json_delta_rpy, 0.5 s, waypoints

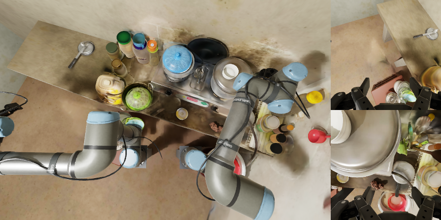R 351 -495 341, -1 0 -100, -18 -98 0, 87. L 223 763 399, 35 19 -92, 71 -70 13, 88. Camera 73 -14 1192, 23 0 -97, 2 -100 0

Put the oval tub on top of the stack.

{"right": {"position": {"x": 30.3, "y": 27.3, "z": 13.9}, "rotation": {"roll": 0.1, "pitch": 0.0, "yaw": 0.9}}, "left": {"position": {"x": -0.2, "y": 0.2, "z": -0.2}}}
